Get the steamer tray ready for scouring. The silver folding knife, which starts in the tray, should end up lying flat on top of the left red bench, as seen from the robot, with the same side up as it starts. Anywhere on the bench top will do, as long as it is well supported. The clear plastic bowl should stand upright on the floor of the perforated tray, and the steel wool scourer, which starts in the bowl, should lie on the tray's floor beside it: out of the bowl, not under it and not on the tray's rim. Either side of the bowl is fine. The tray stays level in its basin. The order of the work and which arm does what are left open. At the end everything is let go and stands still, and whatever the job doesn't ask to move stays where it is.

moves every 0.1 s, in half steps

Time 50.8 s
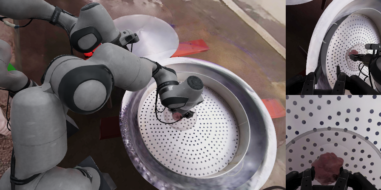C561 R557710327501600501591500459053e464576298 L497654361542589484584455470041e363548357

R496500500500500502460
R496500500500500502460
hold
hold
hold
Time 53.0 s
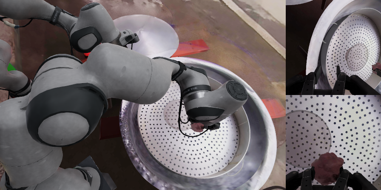C561 R573681302499600503591502458053e467563282 L497654361542589484584455470041e363548357

R553518429e542516490
R543518446e536516494
R538542456
R534562464
R534582468
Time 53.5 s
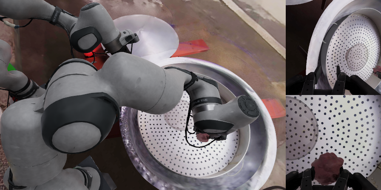C561 R578686291498600503591503459053e474565280 L497654361542589484584455470041e363548357

R534568476496500496490
R532574486496500494490
R528572496496500492490
R524572502496498492490
R520568502496498494490
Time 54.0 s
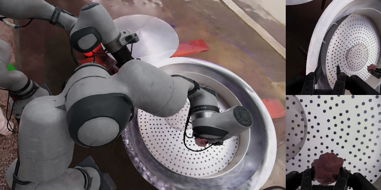C561 R580699289497600502591504459053e479571283 L497654361542589484584455470041e363548357

R520556500496498494490e526530510
R522546500498500492490e522524506
R522536498498500492490
R520530498498500492490
R520526500500500492490
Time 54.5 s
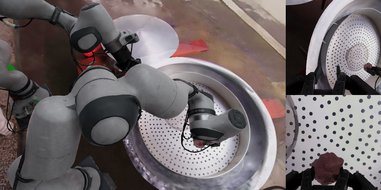C561 R580706288497600501591503459053e482575285 L497654361542589484584455470041e363548357

R520526502500500492490
R520526502498500494490
R518528500498500494490
R518522502498498494490
R518516502498498492490
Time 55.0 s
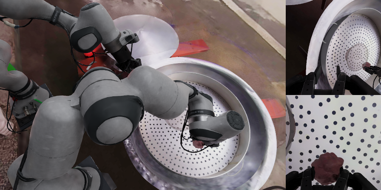C561 R580709288496600501591504459053e483577285 L497654361542589484584455470041e363548357

R520512500498500492490
R518508500498500492490
R518508500498500492490
R518506500498500492490
R514508500
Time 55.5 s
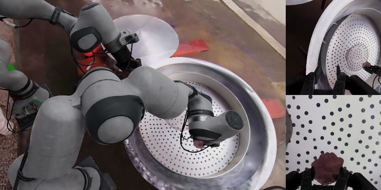C561 R582710289499600501591501459053e484577285 L497654361542589484584455470041e363548357

R508506500
R504504500
hold
hold
hold
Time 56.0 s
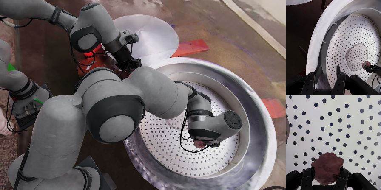C561 R583711289500600500591500459053e484578286 L497654361542589484584455470041e363548357

R500498502502500500536
R500498500502500502536
R500498500500500502536
R498498500500500502529
R496500500500500502520
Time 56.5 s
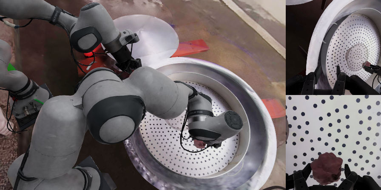C561 R583710289501600500591500459083e484578286 L497654361542589484584455470041e363548357

R496500500500500502510
R496500500
R496500500
R496500500
R496500500
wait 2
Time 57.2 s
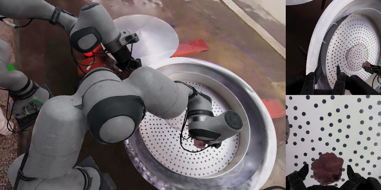C561 R583711289500600500591500459089e484578286 L497654361542589484584455470041e363548357

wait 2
R500474500
R500450500
R498406496
R492368492
R480338488
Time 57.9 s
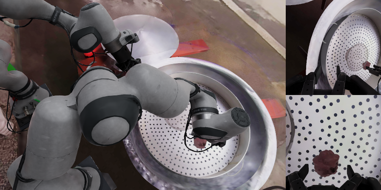C561 R585700288500600500592500460089e481574283 L497654361542589484584455470041e363548357

R468326488
R454326479e421394417
R440334473e419396403
R442388477
R450438485
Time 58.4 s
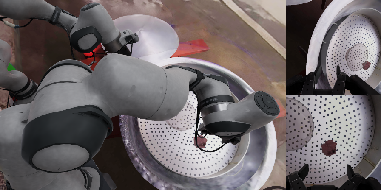C561 R582671286501600501592500460089e472560273 L497654361542589484584455470041e363548357

R458480492
R468504494
R474510494
R478506496
R486500496
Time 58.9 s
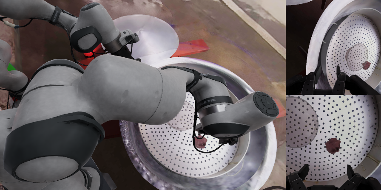C561 R578670285499600500591501459089e469557270 L497654361542589484584455470041e363548357

R492496498
R498494498
R502494498
R504498498
R504500500
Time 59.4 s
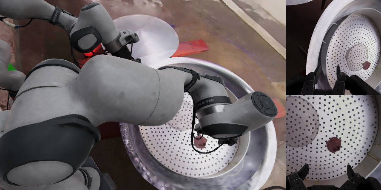C561 R577669284499600501591501458089e468556269 L497654361542589484584455470041e363548357

R504502502
R504502502
R502502502
hold
hold
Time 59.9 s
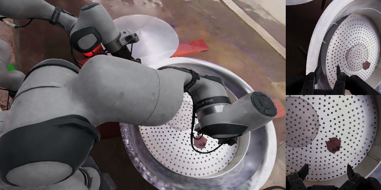C561 R578669285500600501591500458089e468556269 L497654361542589484584455470041e363548357

hold
hold
hold
hold
hold
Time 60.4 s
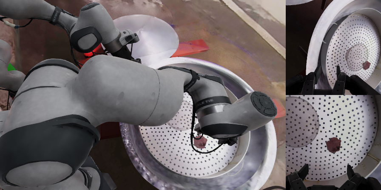C561 R578669285500600501591500458089e468556269 L497654361542589484584455470041e363548357

hold
hold
hold
hold
hold
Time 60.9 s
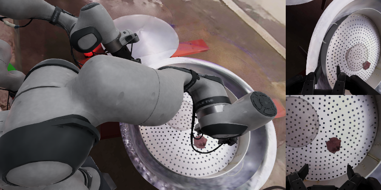C561 R578669285500600501591500458089e468556269 L497654361542589484584455470041e363548357

done
